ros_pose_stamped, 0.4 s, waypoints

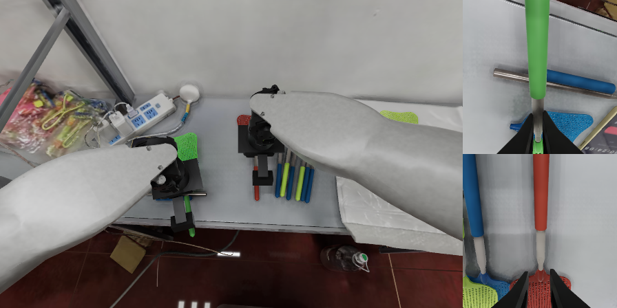R 635 113 55, 15 0 -99, -5 100 -1, 19. L 531 292 56, 14 5 -99, -30 96 0, 8. Base. Head 0 58. Camera 373 154 572, 43 5 -90, 6 -100 -2
right_pose: {position: {x: 0.6347, y: 0.1135, z: 0.0553}, orientation: {x: -0.025, y: 0.997, z: -0.001, w: 0.075}}
right_gripper: {position: 0.0191}
left_pose: {position: {x: 0.5309, y: 0.2919, z: 0.0559}, orientation: {x: -0.149, y: 0.986, z: 0.013, w: 0.075}}
left_gripper: {position: 0.0080}
base: {forward: 0.0000, left: 0.0000, turn_left: 0.000}
head: {pan: 0.000, tilt: 1.004}

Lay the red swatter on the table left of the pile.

right_pose: {position: {x: 0.6347, y: 0.1135, z: 0.0493}, orientation: {x: -0.025, y: 0.997, z: -0.001, w: 0.075}}
right_gripper: {position: 0.0200}
left_pose: {position: {x: 0.5300, y: 0.2920, z: 0.0551}, orientation: {x: -0.150, y: 0.986, z: 0.013, w: 0.075}}
left_gripper: {position: 0.0000}
